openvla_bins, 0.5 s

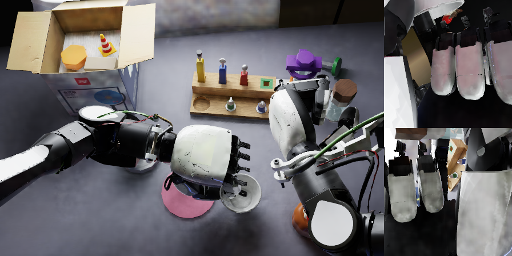R 231 -38 645, 59 -9 80, 64 65 -40, 26, tips 40 97 67, 43 45 73, 22 73 5, 37 71 -9, 48 71 -25. L 53 117 700, 25 94 23, 91 -15 -38, 1, tips 45 -84 65, 44 -55 68, 22 -72 11, 34 -72 -3, 47 -70 -18. Camera 712, -8 -47 -88

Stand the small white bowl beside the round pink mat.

128 128 128 128 128 128 49 128 128 128 128 128 128 128 128 128 128 128 128 128 128 128 132 127 134 128 130 130 0 128 128 128 128 128 128 128 128 128 128 128 128 128 128 128
